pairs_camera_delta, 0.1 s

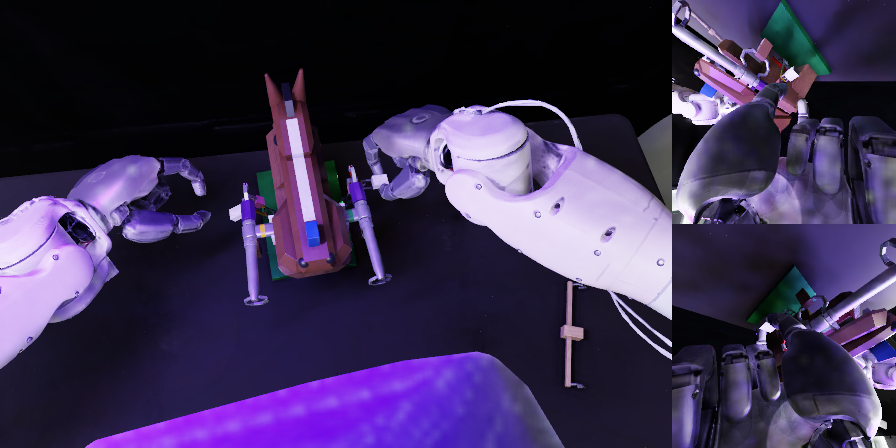R 62 -60 770, -20 43 88, 17 90 -40, 13, tips -45 -81 192, -43 -105 197, -27 -77 97, -7 -80 92, 12 -87 82. L -179 -27 733, 62 19 76, -23 -88 41, 26, tips -47 74 189, -45 113 194, -27 81 96, -7 82 90, 12 88 79. Camera 798, 0 -42 -91

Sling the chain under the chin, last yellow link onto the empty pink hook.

R: position x=-2 y=+0 z=+2 rotation rx=+0.1 ry=+0.0 rz=+0.0 grip=-13 | L: position x=+0 y=+0 z=+0 rotation rx=-0.1 ry=+0.1 rz=+0.1 grip=+3 thumb thumb_x=+0 thumb_y=+1 thumb_z=+0 index index_x=+0 index_y=-1 index_z=+0 middle middle_x=+0 middle_y=+0 middle_z=+0
